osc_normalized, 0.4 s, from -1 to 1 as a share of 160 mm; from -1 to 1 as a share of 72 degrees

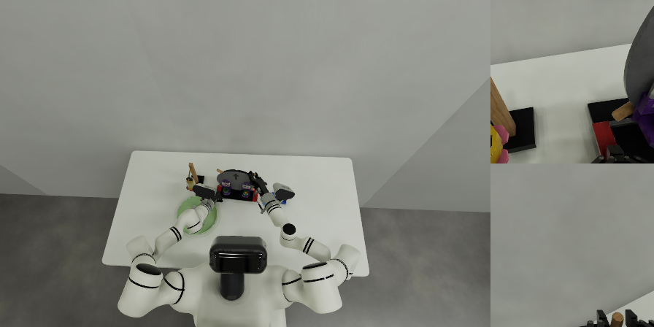R 475 -76 219, 90 36 -26, 9 -72 -69, 25. L 468 99 38, 68 -22 -70, -31 -95 0, 0. Camera -86 -41 1330, 49 0 -87, -2 -100 -1

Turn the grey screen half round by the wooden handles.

[-0.003, 0.004, 0.001, 0.000, 0.000, 0.000, 0.16, -0.004, -0.001, -0.047, 0.001, 0.000, -0.002, 1.00]
